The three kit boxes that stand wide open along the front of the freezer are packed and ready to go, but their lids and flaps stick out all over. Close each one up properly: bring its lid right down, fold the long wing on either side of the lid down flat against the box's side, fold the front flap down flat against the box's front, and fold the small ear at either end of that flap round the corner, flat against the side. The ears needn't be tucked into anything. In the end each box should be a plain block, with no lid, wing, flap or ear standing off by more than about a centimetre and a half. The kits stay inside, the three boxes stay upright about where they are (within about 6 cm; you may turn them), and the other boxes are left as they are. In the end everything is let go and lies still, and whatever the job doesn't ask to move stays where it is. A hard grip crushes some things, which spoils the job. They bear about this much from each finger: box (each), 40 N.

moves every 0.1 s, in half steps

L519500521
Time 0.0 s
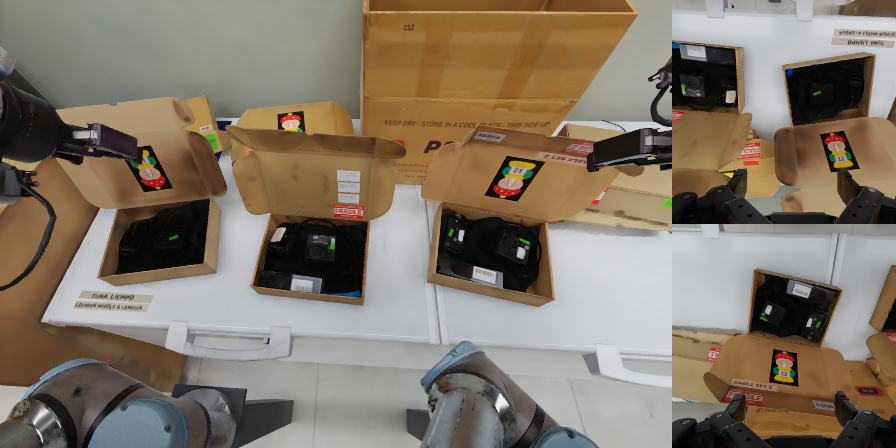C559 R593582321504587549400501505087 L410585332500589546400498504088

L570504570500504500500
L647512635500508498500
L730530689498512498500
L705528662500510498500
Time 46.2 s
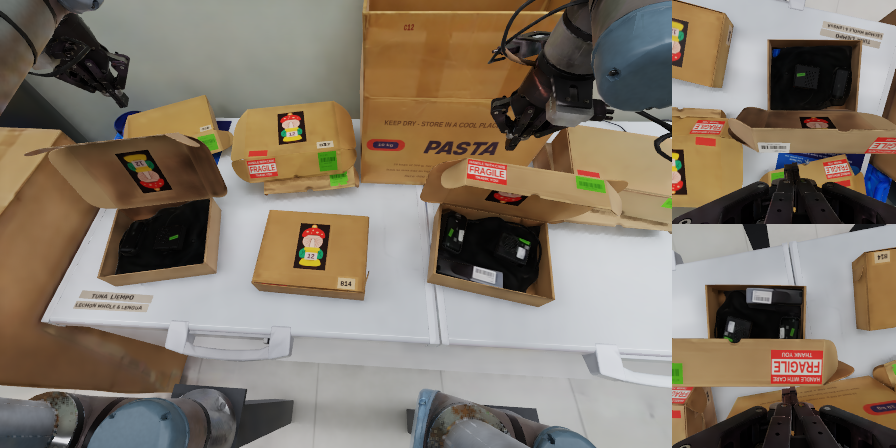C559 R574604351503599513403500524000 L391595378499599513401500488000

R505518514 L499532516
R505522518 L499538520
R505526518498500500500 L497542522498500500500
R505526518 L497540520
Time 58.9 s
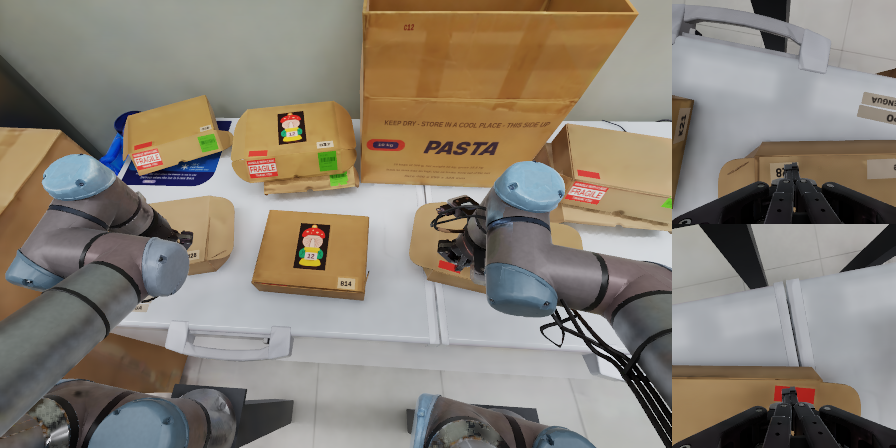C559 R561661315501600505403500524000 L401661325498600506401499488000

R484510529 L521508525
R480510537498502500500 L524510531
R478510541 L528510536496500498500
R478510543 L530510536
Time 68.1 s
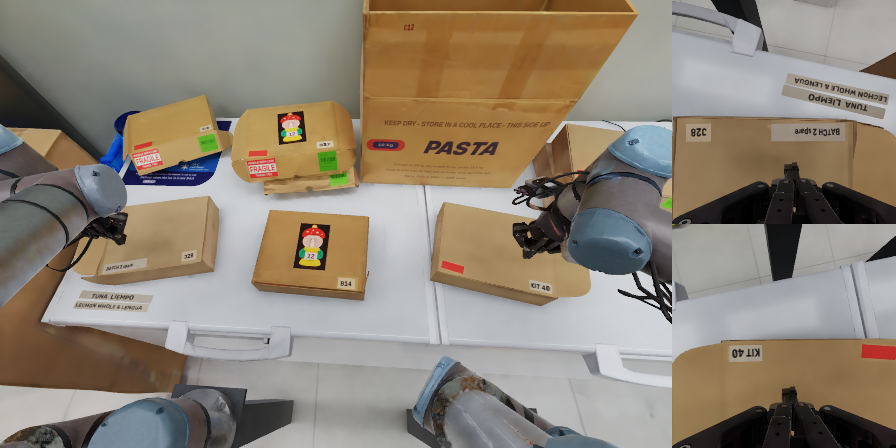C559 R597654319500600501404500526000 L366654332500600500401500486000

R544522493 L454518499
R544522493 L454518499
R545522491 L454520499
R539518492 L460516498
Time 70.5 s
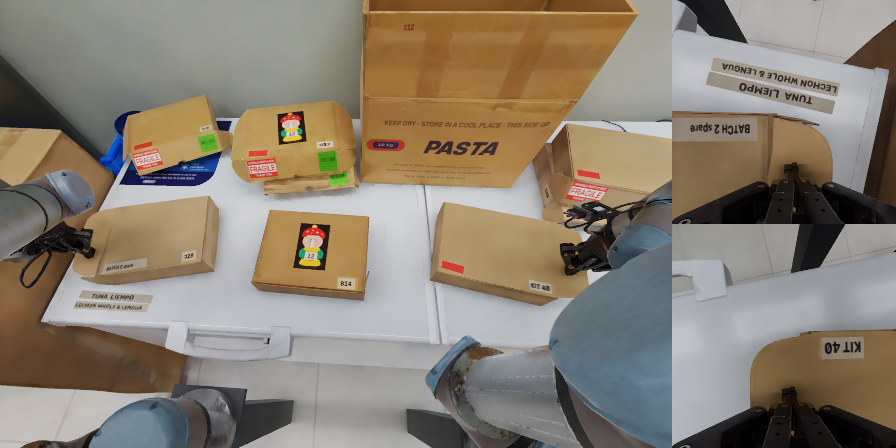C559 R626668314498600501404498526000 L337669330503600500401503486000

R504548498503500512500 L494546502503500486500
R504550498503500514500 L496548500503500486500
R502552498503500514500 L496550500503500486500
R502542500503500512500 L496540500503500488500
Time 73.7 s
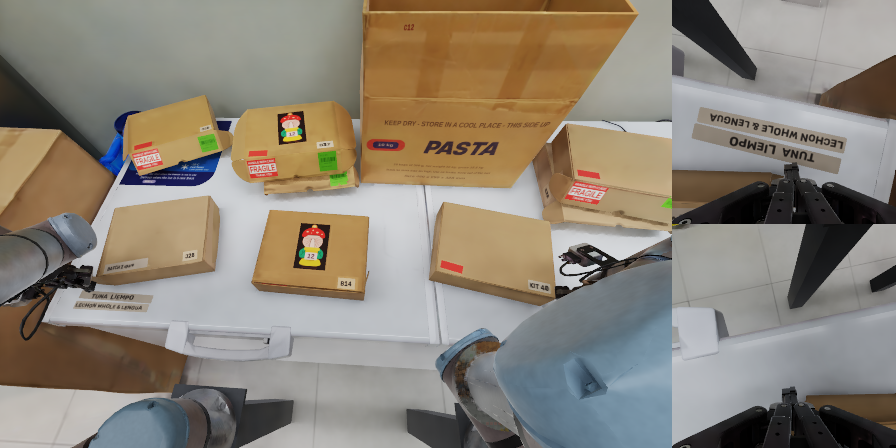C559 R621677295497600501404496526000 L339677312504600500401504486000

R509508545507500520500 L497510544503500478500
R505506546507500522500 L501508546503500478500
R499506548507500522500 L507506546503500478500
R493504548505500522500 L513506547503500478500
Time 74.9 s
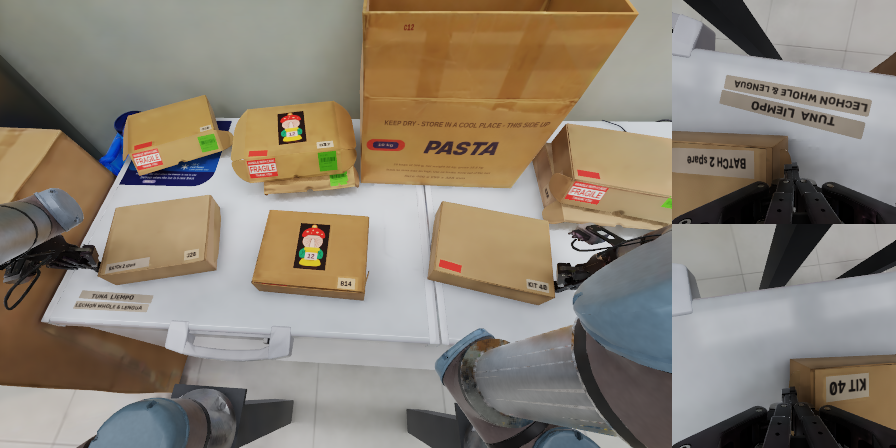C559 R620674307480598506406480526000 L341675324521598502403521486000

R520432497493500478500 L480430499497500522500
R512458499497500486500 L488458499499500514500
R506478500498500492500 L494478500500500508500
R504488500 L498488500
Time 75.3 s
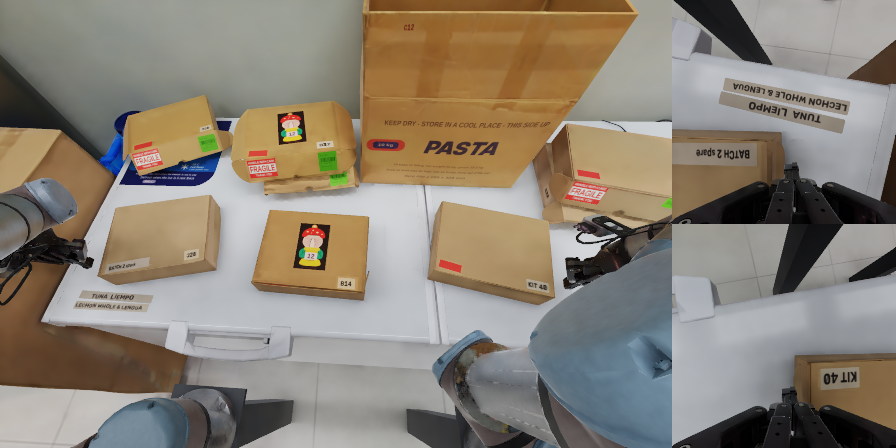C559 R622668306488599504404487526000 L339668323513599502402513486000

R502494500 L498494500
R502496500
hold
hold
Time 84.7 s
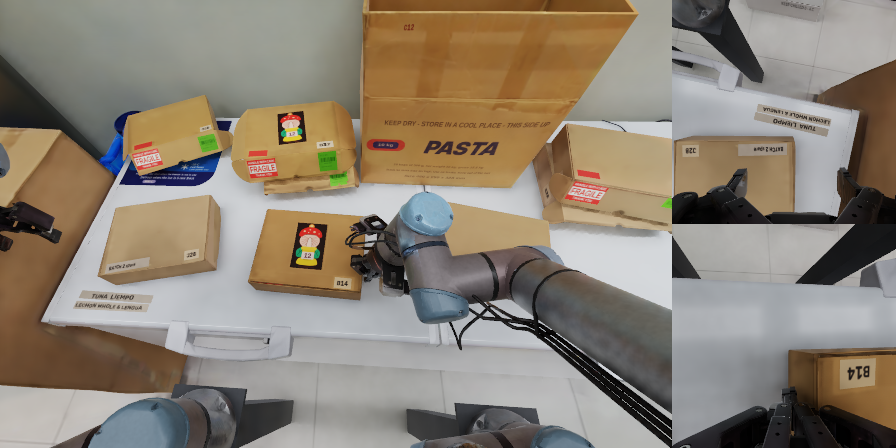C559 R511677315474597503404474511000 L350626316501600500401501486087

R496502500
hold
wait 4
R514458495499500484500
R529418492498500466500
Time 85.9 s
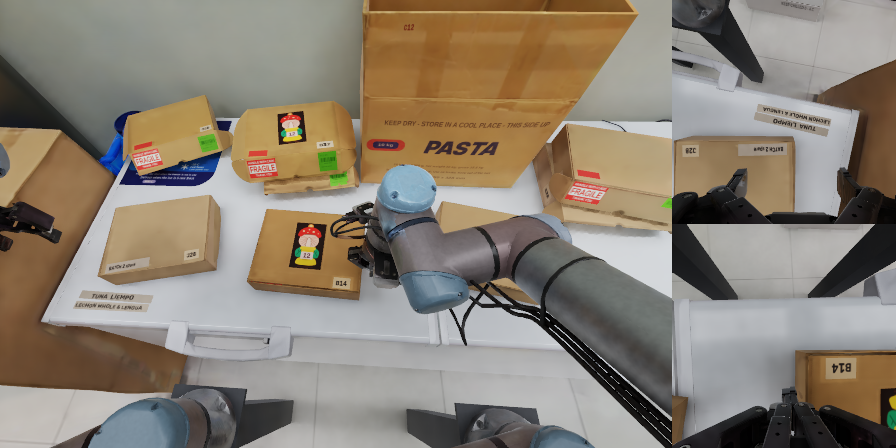C559 R514660313492600500401492511000 L350626316501600500401501486087

R504358466499500478540
R500352460499500486540
R499338454500500492540
R498370462500500496540
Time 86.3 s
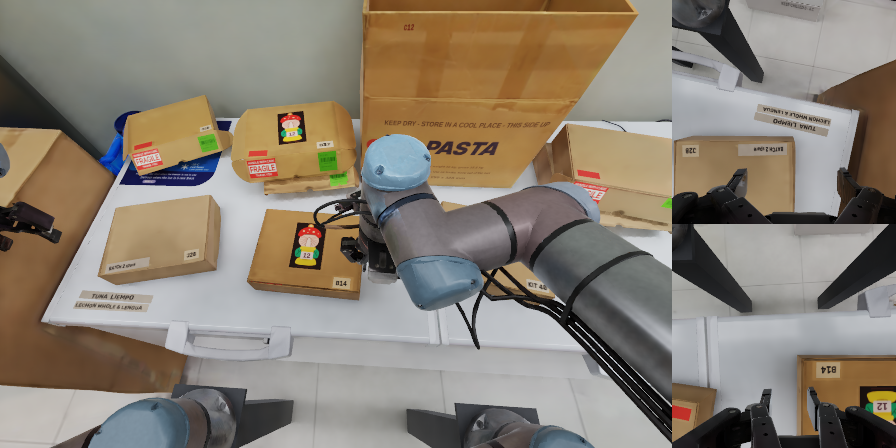C559 R514643309499600500401499511039 L350626316501600500401501486087

R500408472500500498540
R501446482500500498540
R503472490500500498540
R502486496500500500534
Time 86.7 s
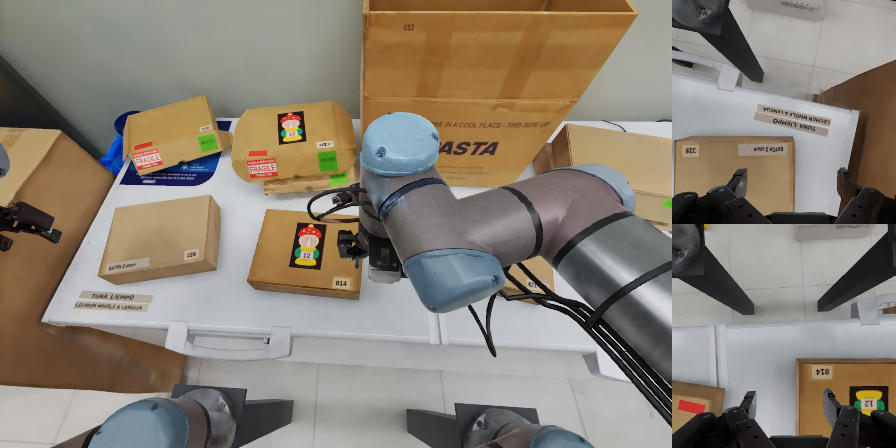C559 R513634306500600500401500511074 L350626316501600500401501486087

R502492498500500500519
R502496500500500500508
R502498500500500500507
hold
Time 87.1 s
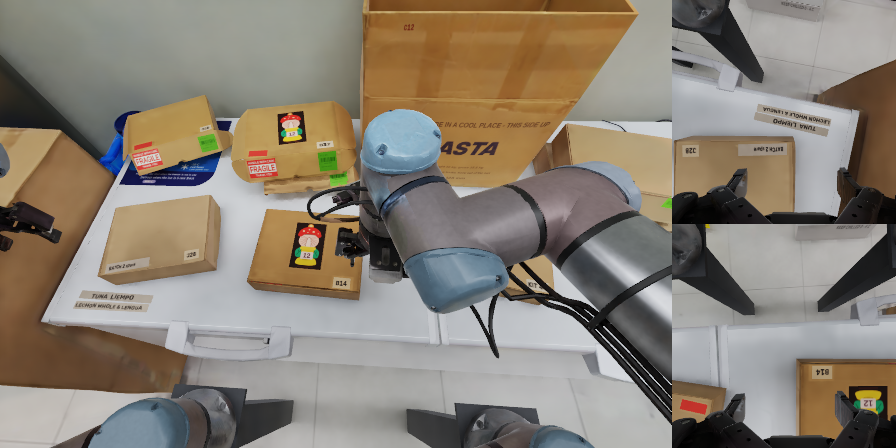C559 R514633306500600500401500511088 L350626316501600500401501486087

hold
hold
hold
hold
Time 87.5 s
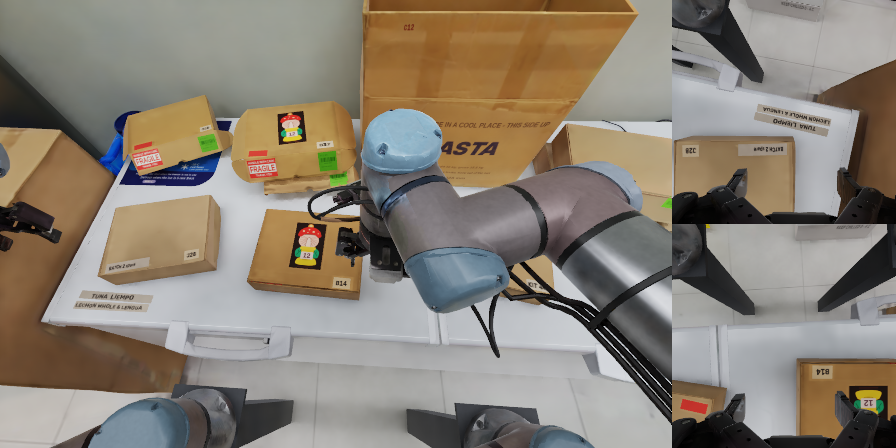C559 R514633306500600500401500511087 L350626316501600500401501486087

hold
hold
hold
hold
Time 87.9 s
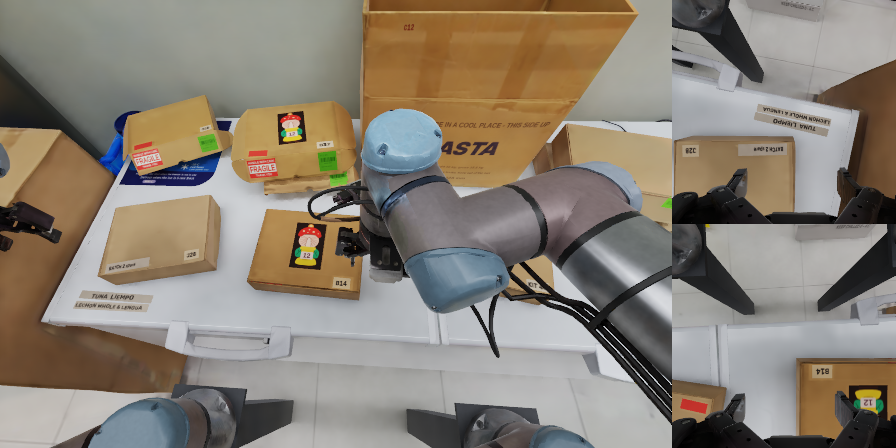C559 R514633306500600500401500511087 L350626316501600500401501486087

hold
hold
hold
hold
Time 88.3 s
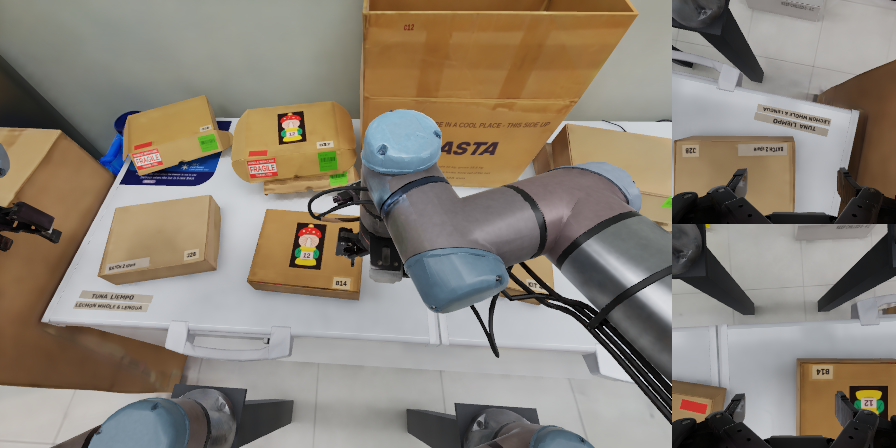C559 R514634306500600500401500511087 L350626316501600500401501486087

done
